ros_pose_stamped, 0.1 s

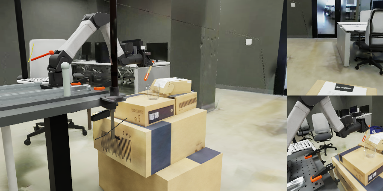R 612 12 199, 100 -6 6, -7 -100 2, 10. Camera -441 -944 285, 70 68 -19, 69 -72 0
pose: {position: {x: 0.6116, y: 0.0121, z: 0.1987}, orientation: {x: 0.685, y: -0.015, z: 0.727, w: 0.031}}
gripper: {position: 0.0097}

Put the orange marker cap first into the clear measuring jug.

pose: {position: {x: 0.6092, y: -0.0075, z: 0.2061}, orientation: {x: 0.677, y: -0.015, z: 0.735, w: 0.030}}
gripper: {position: 0.0000}
